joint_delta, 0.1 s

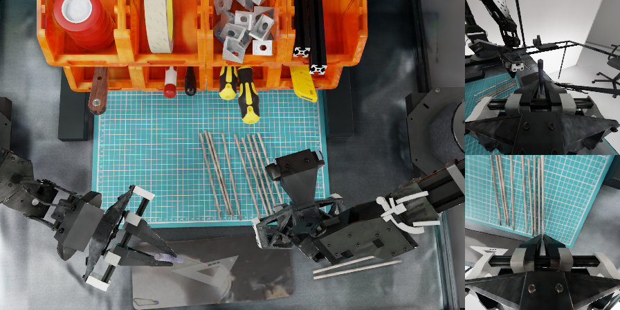R joints 29 17 25 -19 51 117, -130 -129 35, 24 10 -96, 26 -96 -4, 3. L joints -27 9 55 -2 -53 1, -198 75 140, -44 -88 -18, -89 45 1, 7. Camera -167 8 791, 19 -5 -98, -3 -100 5

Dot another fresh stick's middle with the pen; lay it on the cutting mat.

R495511511495497504515 L500500500500500500493
